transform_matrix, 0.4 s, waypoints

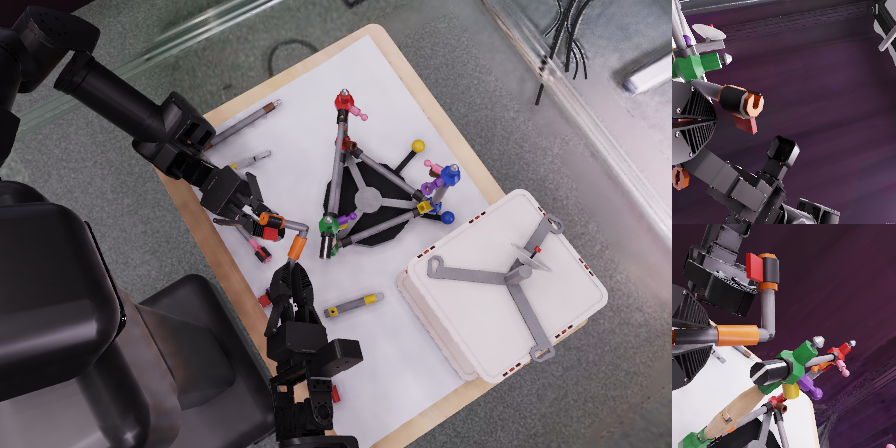R 285 -26 205, 39 89 -24, 64 -45 -62, 13. L 297 36 232, 27 -92 29, -90 -35 -26, 0. Camera 270 -193 1102, 13 21 -97, 85 -53 0
right matrix: 0.661 0.643 0.387 0.285 -0.088 -0.446 0.891 -0.026 0.745 -0.623 -0.238 0.205; gripper: 0.013
left matrix: -0.340 -0.899 0.275 0.297 0.187 -0.351 -0.918 0.036 0.922 -0.261 0.288 0.232; gripper: 0.000

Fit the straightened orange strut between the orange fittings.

right matrix: 0.659 0.644 0.389 0.286 -0.090 -0.446 0.890 -0.026 0.747 -0.622 -0.236 0.205; gripper: 0.000
left matrix: -0.183 -0.962 0.203 0.310 0.242 -0.245 -0.939 0.035 0.953 -0.123 0.278 0.247
